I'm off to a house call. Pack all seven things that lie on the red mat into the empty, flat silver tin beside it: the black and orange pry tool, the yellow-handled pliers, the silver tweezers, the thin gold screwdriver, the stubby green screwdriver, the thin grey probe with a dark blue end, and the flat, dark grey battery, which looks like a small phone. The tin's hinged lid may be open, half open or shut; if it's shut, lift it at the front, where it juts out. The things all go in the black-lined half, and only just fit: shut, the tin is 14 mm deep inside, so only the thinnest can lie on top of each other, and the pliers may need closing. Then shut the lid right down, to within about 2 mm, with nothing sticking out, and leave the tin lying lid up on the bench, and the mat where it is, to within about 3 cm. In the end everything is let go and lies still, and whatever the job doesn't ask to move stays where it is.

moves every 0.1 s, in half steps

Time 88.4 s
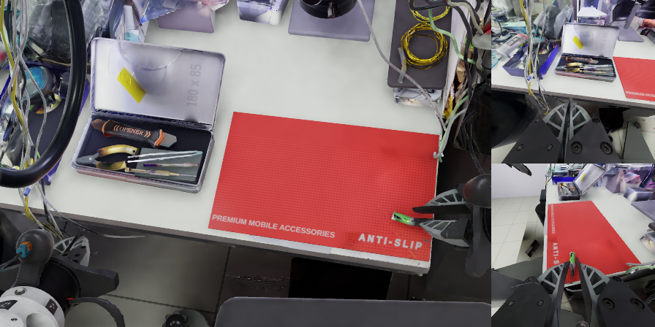C563 R537707328428564527535500594022e593664232 L429697320503564577600499497000e452655194

R496512501500500500510
R494512501
R493510503
R495508503
R496508501500502500500
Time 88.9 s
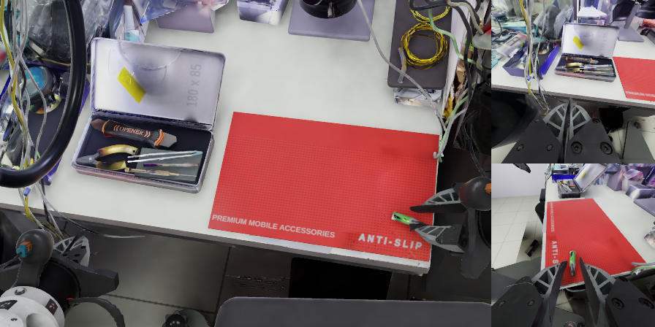C563 R537710329428564527535500594027e593665232 L429697320503564577600499497000e452655194

R496508501
R494508499e504498499
R496508501e504498499
R496508501
R496508501
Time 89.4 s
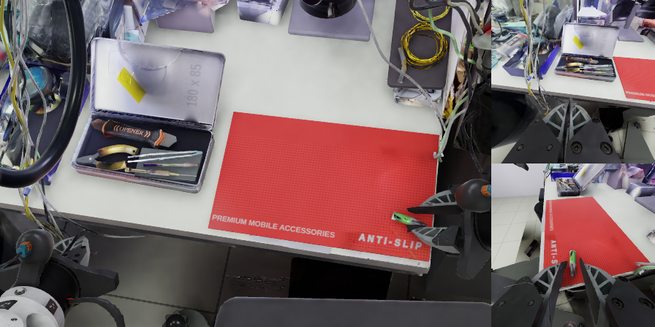C563 R536712329428564527536500593027e593665232 L429697320503564577600499497000e452655194

R496508501500502500500
R496508501
R496508499
R496506499
R498504500
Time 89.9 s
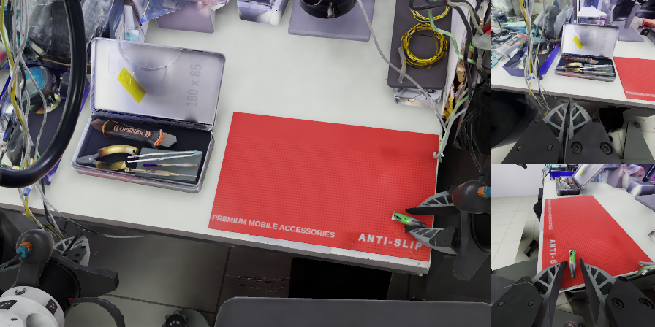C563 R535713329429564528536500593027e592665232 L429697320503564577600499497000e452655194

hold
hold
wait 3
R498502500500500500473
R498500500500500500473
R500500500500500500486
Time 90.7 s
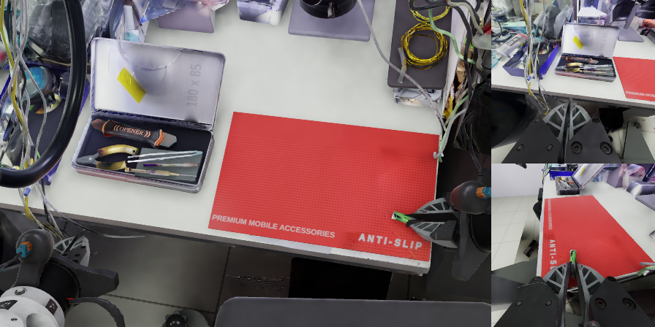C563 R535713329429564528536500593009e592665232 L429697320503564577600499497000e452655194

R500500500500502500492
R500500500500500500492
R500498500500500500492
R500486500
R500476500
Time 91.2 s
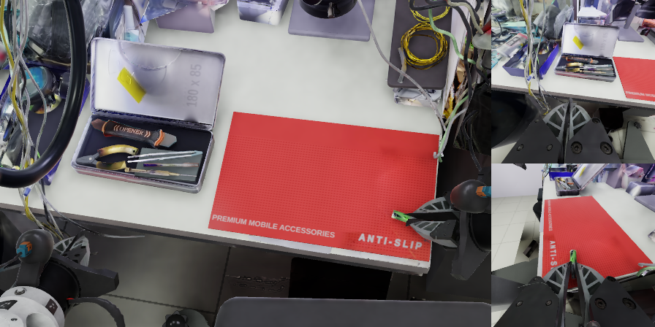C563 R535712329429564528537500593009e592665232 L429697320503564577600499497000e452655194

R500470500
R500470498
R500468498
R500470500
R500470500
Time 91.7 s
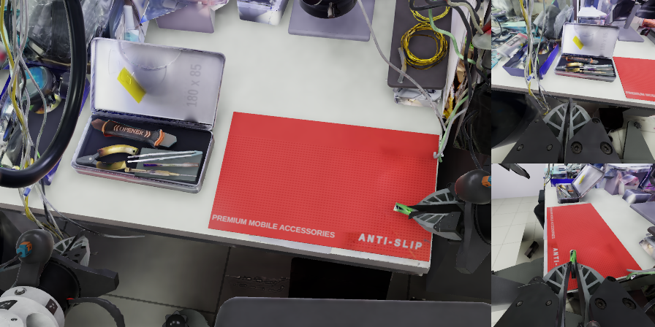C563 R535705329429564528537500593009e594664232 L429697320503564577600499497000e452655194

R500468500
R500478502
R500490502
hold
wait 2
R495498505500502502492e499502504
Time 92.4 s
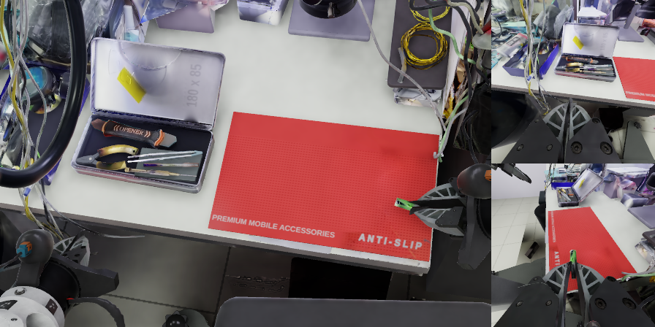C563 R535701329429564528537500593009e594664233 L429697320503564577600499497000e452655194

R478498518501504506492e492506511
R455498536502510513492e481512523
R431498552499514516492e471518533
R411498563499514518492e465520548
R393496570498516520492e457520557
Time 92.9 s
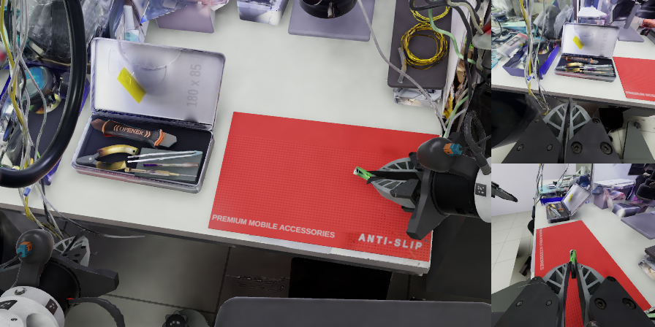C563 R519700342425555537547505588009e588667241 L429697320503564577600499497000e452655194

R382498567495516517492e451518564
R372500564493514513492e448514572
R365502556495510507492e445508577
R363504546494508501492e443502579
R369506535495506495492e443494577
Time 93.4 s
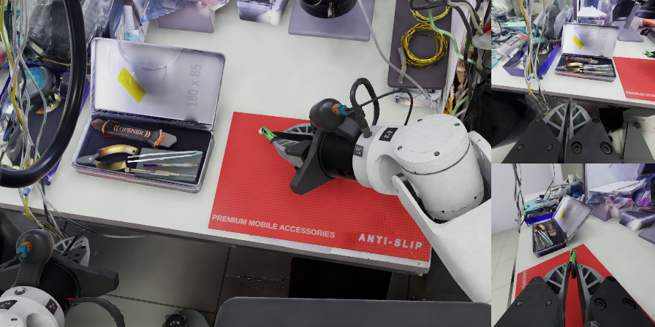C563 R487701357426552544557513581009e575670258 L429697320503564577600499497000e452655194

R378508524498504489492e444488573
R393510517499502484492e447484567
R409510509501500482492e452480562
R428508507504500480492e459478553
R446510504504500480492e466480542
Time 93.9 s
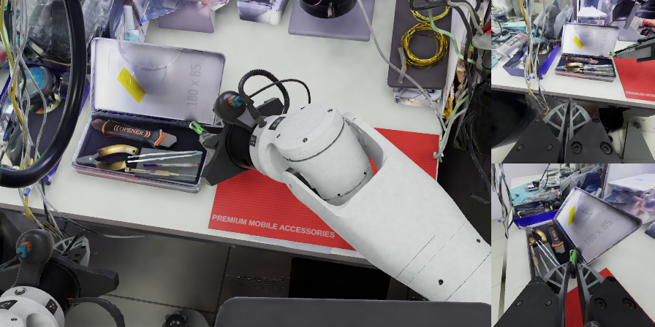C563 R464703360436562546561504579009e563666273 L429697320503564577600499497000e452655194

R461504503505500487492e474484530
R479504502503500493492e485490517
R492504500e493496507
hold
hold
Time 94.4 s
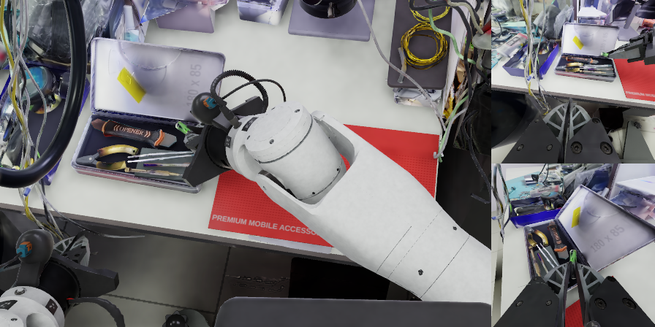C563 R460704361439564547561500579009e560664277 L429697320503564577600499497000e452655194

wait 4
R500512500e498500500
R502534500e497502495
R502542498e495504495
R501528494e497502495
R499508496
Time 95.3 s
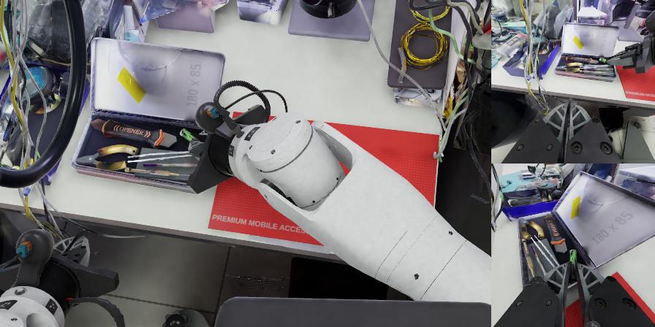C563 R460710361440564547561500579009e559664276 L429697320503564577600499497000e452655194

hold
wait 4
R500500500500500500514
R500500500500500500505
hold
hold
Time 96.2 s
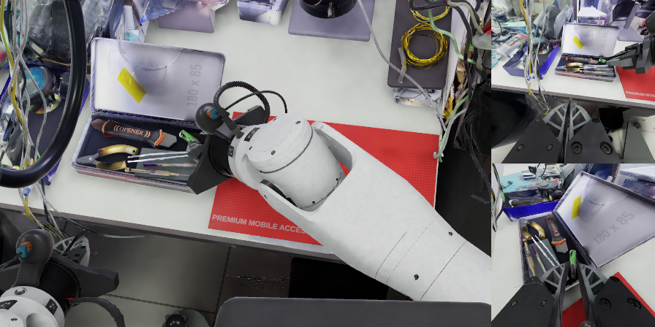C563 R460710361439564547561500579014e559664276 L429697320503564577600499497000e452655194

hold
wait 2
R500488500
R500476500
R500468502
R501468504
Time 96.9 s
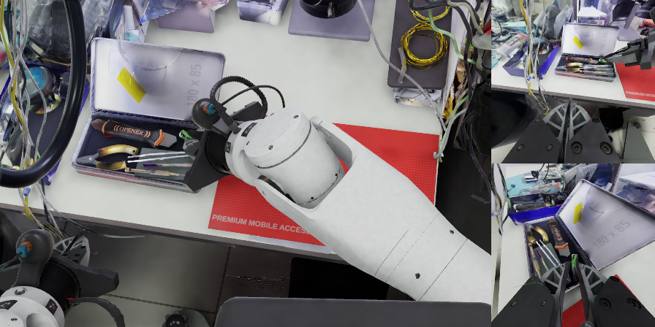C563 R459706360439564547561500579014e559664276 L429697320503564577600499497000e452655194

R503470505
R503482505
R503494505
R504500503
R504500503
R504500503
R504500503
R504500503
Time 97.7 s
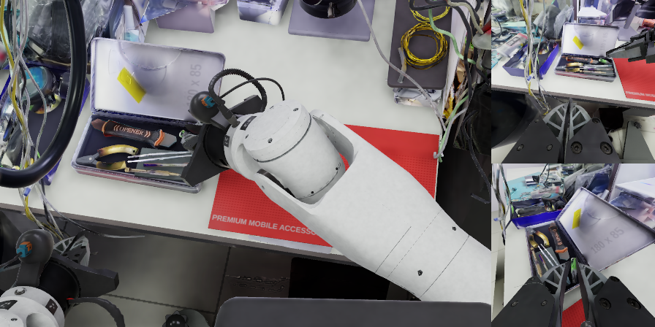C563 R460703360439564547561500579014e560664277 L429697320503564577600499497000e452655194

hold
hold
hold
R511498504500500500487
R523496506502502502487
R527496507
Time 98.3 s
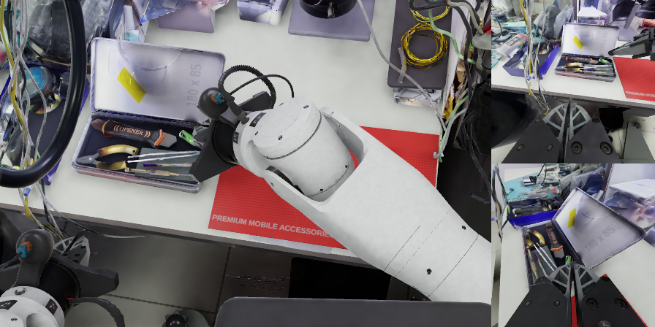C563 R463702362439563548562500579000e562664277 L429697320503564577600499497000e452655194

R526498505503500505500
R526496505503500505500
R528498503501500504500
R524496504503500505500
R522498504
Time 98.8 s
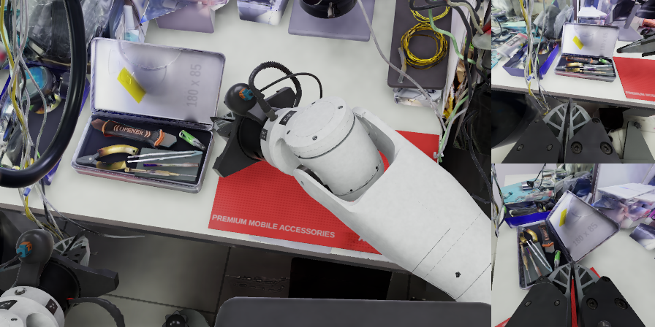C563 R470701364438560550562499578000e568664275 L429697320503564577600499497000e452655194

R517500509501500504500
R515498517503500507500
R520502522503502505500e519492508
R520500522503500505500e517490509
R518502522504500503500
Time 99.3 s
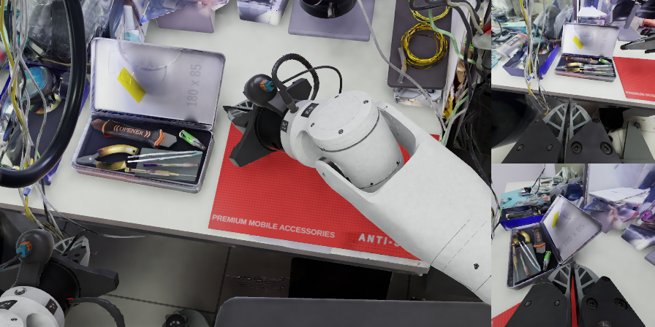C563 R474701368435556552563500578000e572663276 L429697320503564577600499497000e452655194

R518502522504500503500
R518500524504500503500
R517500519504500503500
R511500518
R507502520504500503500
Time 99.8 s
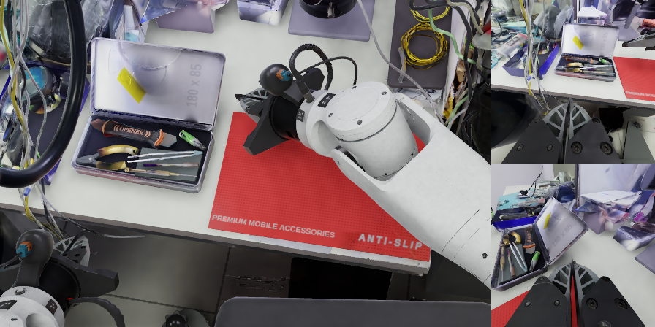C563 R478701374434553554563500578000e573662277 L429697320503564577600499497000e452655194

R504500521
R501502516
R501498516502500502500
R501498514
R500500510502500502500
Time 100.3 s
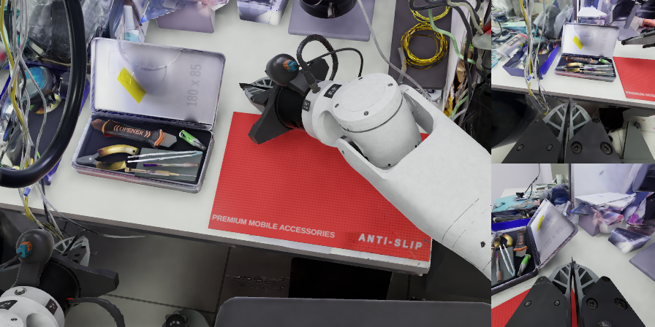C563 R480701378434551555564500577000e572661279 L429697320503564577600499497000e452655194

R498498510
R499500508502498502500
R500500510
R500500508
R499498506502500502500
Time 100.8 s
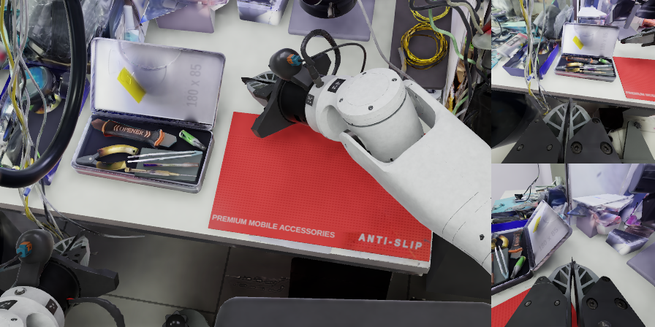C563 R480701381433549555563500577000e572660280 L429697320503564577600499497000e452655194

R497498506
R499502506
R499500506
R499498508502498502500
R497498507
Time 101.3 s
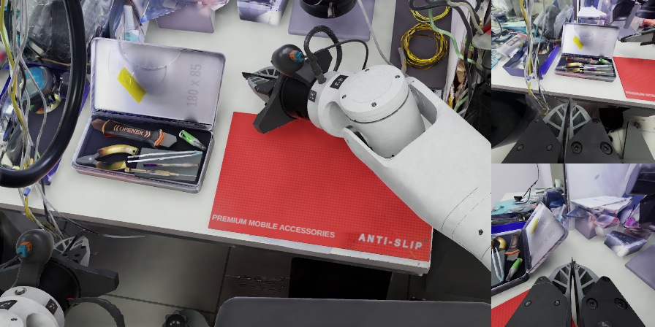C563 R481701382432548555563500578000e571660281 L429697320503564577600499497000e452655194

R499502506
R499500506
R499500506502500502500
R497498504
hold
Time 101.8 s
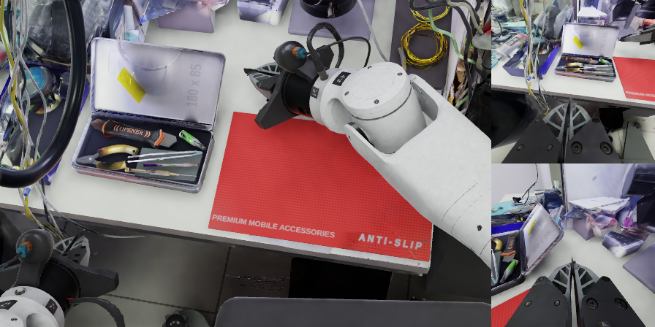C563 R481701384432547556563500577000e570659282 L429697320503564577600499497000e452655194

hold
hold
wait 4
R489502504
R478502508500498500500
R472500511
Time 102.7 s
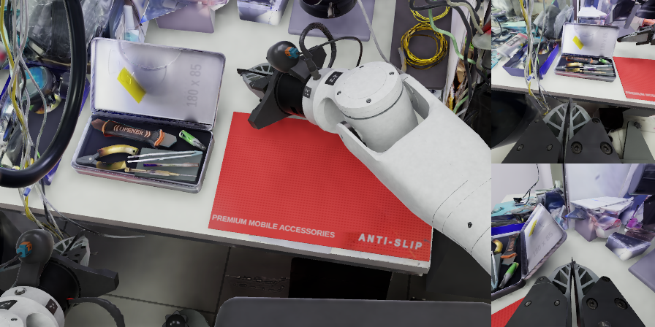C563 R478702385431547555563501578000e568659283 L429697320503564577600499497000e452655194

R473500511500496498500
R472500509
R473500511
R472502511502498500500
R477502512
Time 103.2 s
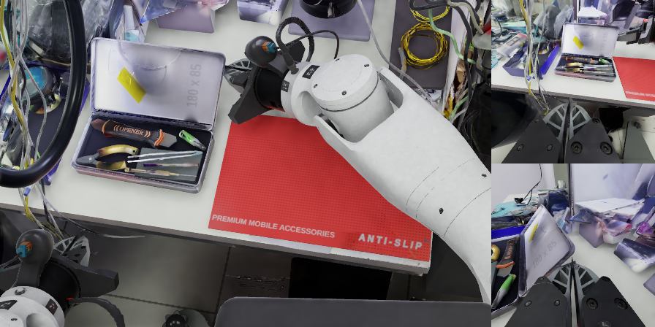C563 R471702387430547554561500579000e562657286 L429697320503564577600499497000e452655194

R486492497500496498500
R493482484
R495476481500496500500
R494478479500496502500
R494478479500496500500
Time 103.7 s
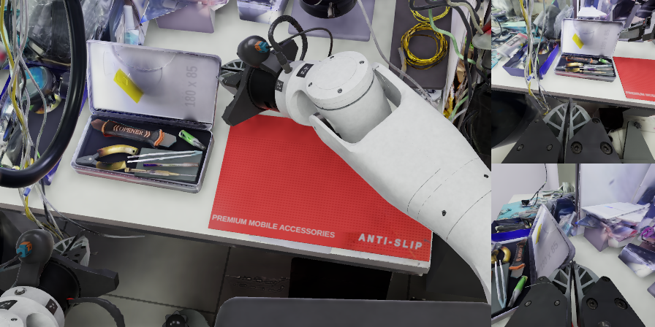C563 R469698383428547551558500581000e563657286 L429697320503564577600499497000e452655194

R494478479500494500500
R494476479
R497486485
R495490483500498500500
R496492479
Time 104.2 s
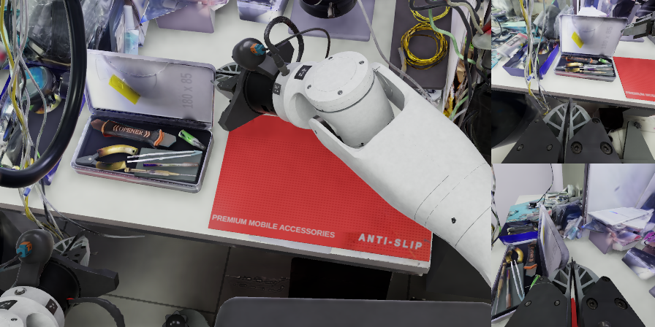C563 R467694379427547550556500583000e566658284 L429697320503564577600499497000e452655194

R495490473500496500500
R493490470
R493492470
R493492470500498502500
R493492470500496502500
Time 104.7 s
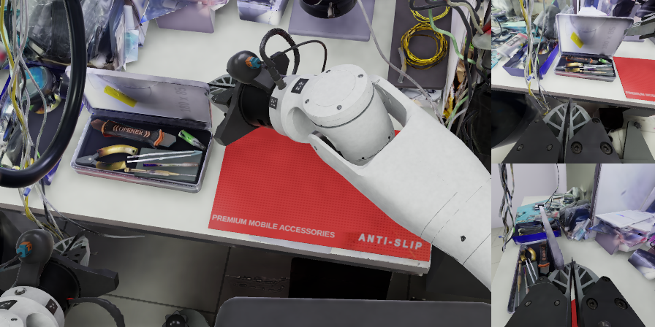C563 R466692372426547548554500584000e569660281 L429697320503564577600499497000e452655194

R498494479
R496500479
R497504475
R496508469
R496506469
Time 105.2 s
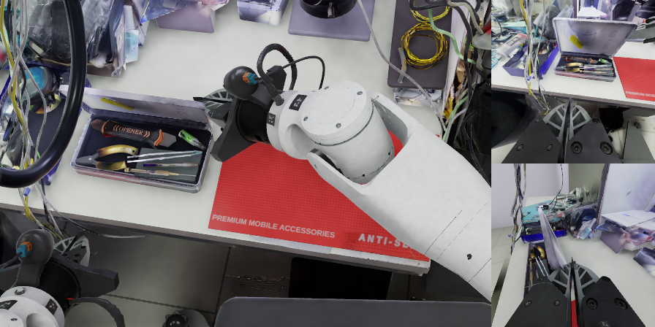C563 R465692367425546547553500585000e570662278 L429697320503564577600499497000e452655194

R494506468
R493506470
R495506473
R497514475
R497518475
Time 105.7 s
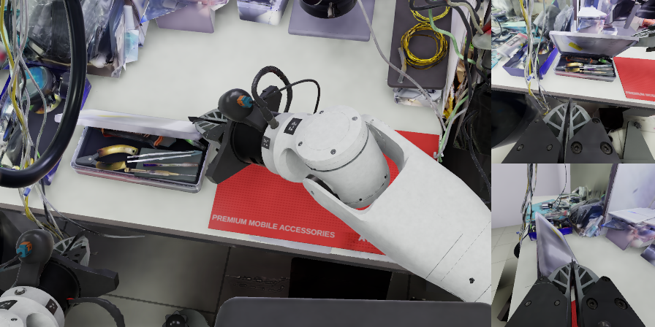C563 R463694359425546547553500585000e571664274 L429697320503564577600499497000e452655194

R499522475
R498520477
R498520479
R497516481
R497514483
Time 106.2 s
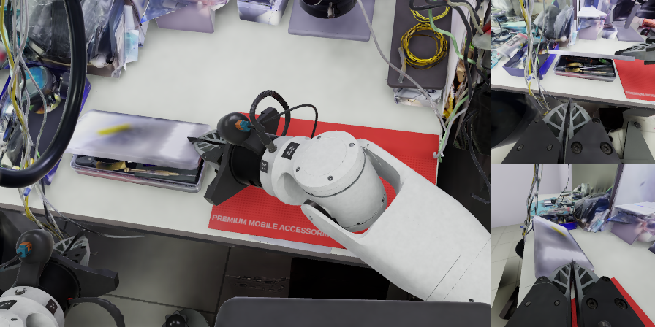C563 R462698354425546547553500585000e572666271 L429697320503564577600499497000e452655194

R499514486
R500510490
R499510494500500498500
R497510495499502496500
R495512493
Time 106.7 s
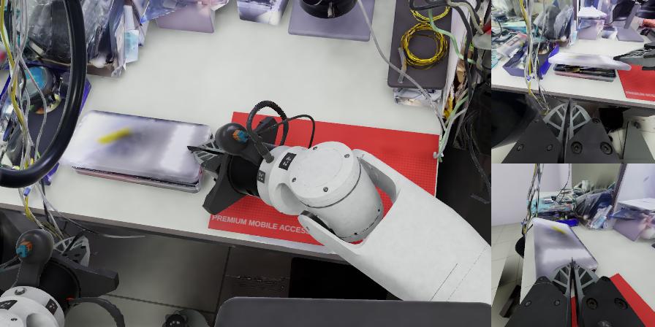C563 R462701352426548547554500584000e572666269 L429697320503564577600499497000e452655194

R495512493
R497512493498502498500
R497512495
R495508493498500498500
R499508496499502496500
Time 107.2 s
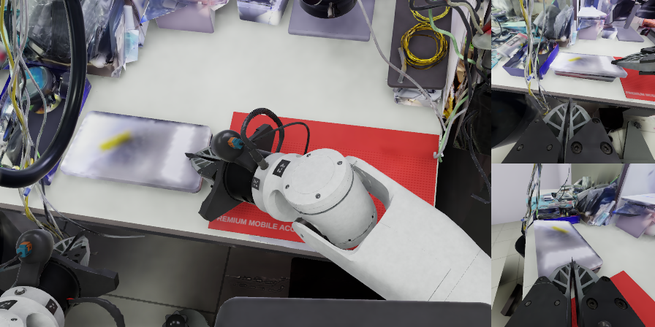C563 R461703351427550548555500584000e570667269 L429697320503564577600499497000e452655194

R498508498
R495506495
R497508495498500498500
R499510496
R499508496
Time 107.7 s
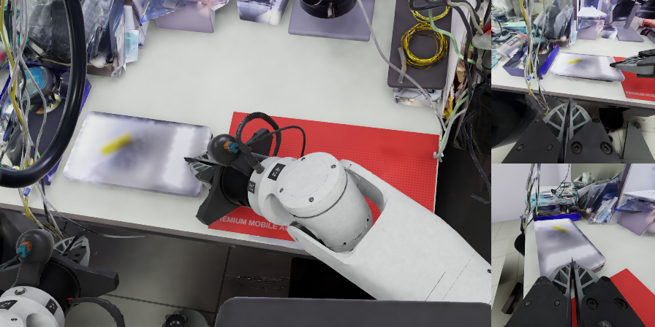C563 R460705350428551547555500584000e569667268 L429697320503564577600499497000e452655194

R498508498498502498500
R497508495
R497508495
R499510496498502498500
R500504498
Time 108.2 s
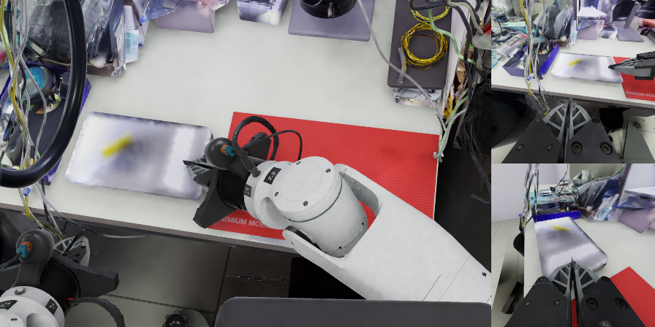C563 R460706349429552548556500583000e569668268 L429697320503564577600499497000e452655194

R500504498
R502504498
R502504498
R502504498
R502504498
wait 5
R507494495500500500530
R514486490500500500530
R516478489500500500521
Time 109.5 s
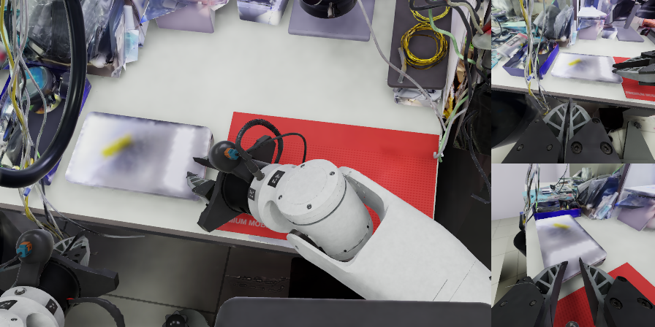C563 R462706348430553548556500583026e570668267 L429697320503564577600499497000e452655194

R516472491502500502505
R514466492
R511472494
R509478496
R509484496
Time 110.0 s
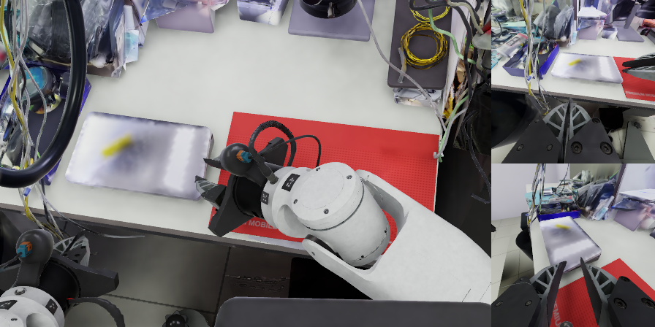C563 R466702345430554548556500583030e575668264 L429697320503564577600499497000e452655194

R509486496
R509486498
R507486497
R507486497
R504486499
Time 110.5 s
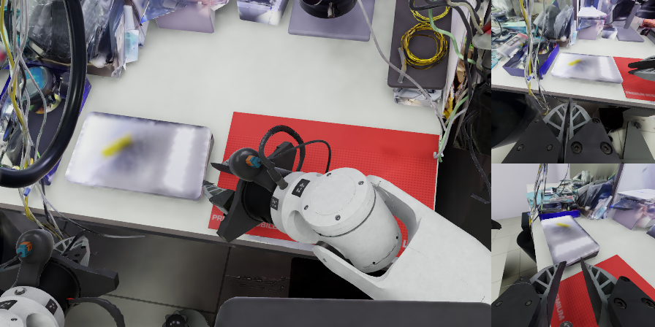C563 R469702343430554547556500583030e577668263 L429697320503564577600499497000e452655194

R504486501
R504486499
R504488499
R502488500
R502488500
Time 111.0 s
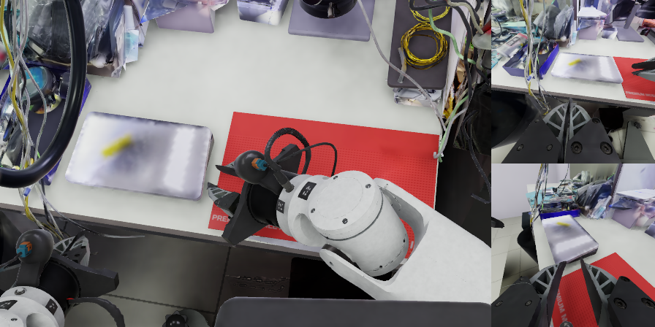C563 R470701342430554547556500583030e579668261 L429697320503564577600499497000e452655194

R504486501
R504486501
R504486501
R502488498
R502488498
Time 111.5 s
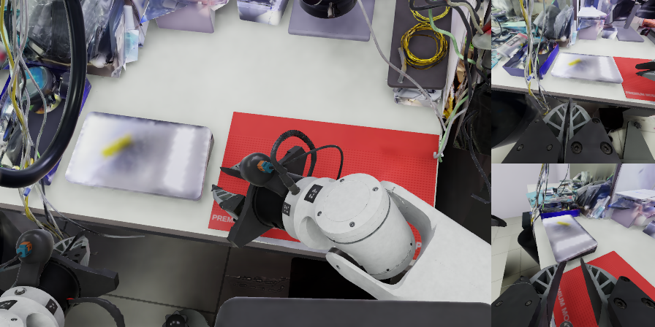C563 R472701341430554548556500583030e581667260 L429697320503564577600499497000e452655194

R504488501
R502488502
R497488504
R495488503
R497490504
R497488504
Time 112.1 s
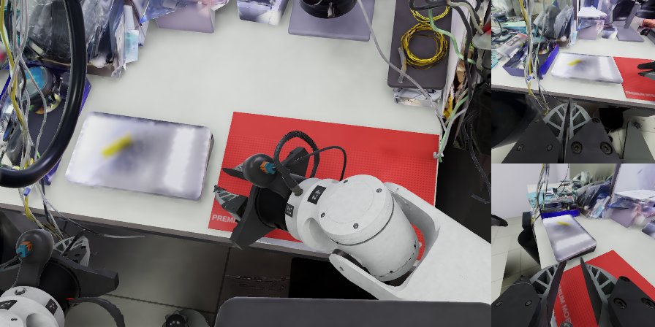C563 R473700340430553548556500583030e582667260 L429697320503564577600499497000e452655194

R497490504
R498494502
R498496502
hold
hold
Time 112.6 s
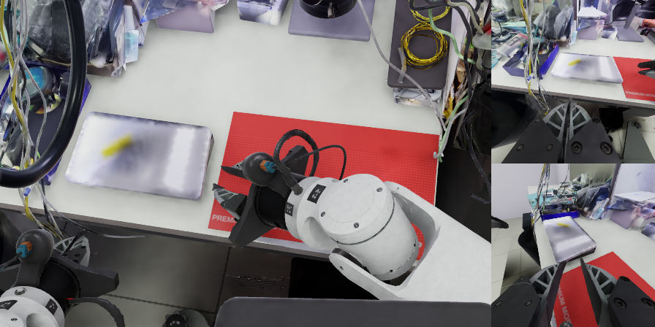C563 R472699340430553548556500583030e582667260 L429697320503564577600499497000e452655194

hold
hold
hold
hold
hold
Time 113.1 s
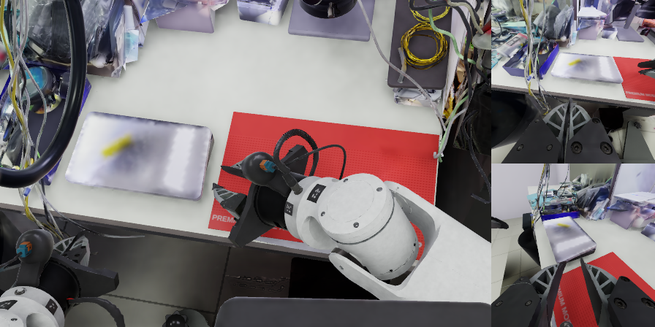C563 R472699341430553548556500583030e581667260 L429697320503564577600499497000e452655194

hold
hold
hold
hold
hold
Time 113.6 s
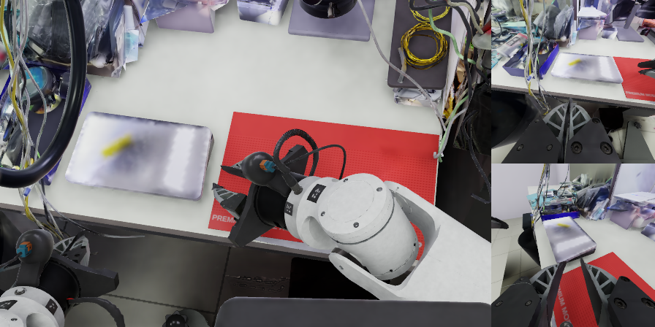C563 R472699341430553548556500583030e581667260 L429697320503564577600499497000e452655194

done
